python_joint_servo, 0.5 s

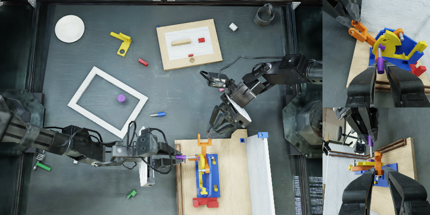R joints -27 -2 56 91 59 -76, -40 -129 121, -63 66 -42, 57 3 -82, 13. L joints -19 19 36 -27 -39 -1, -105 -44 99, -2 -95 -32, -96 -7 27, 10. Camera -122 3 857, 20 0 -98, 1 -100 0
right.servo_j([-0.478, -0.035, 0.977, 1.583, 1.027, -1.329])
right.gripper.move(0.013)
left.servo_j([-0.326, 0.336, 0.635, -0.475, -0.688, -0.012])
left.gripper.move(0.010)

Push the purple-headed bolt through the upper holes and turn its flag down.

right.gripper.move(0.007)
left.servo_j([-0.335, 0.329, 0.616, -0.472, -0.690, -0.002])
left.gripper.move(0.004)
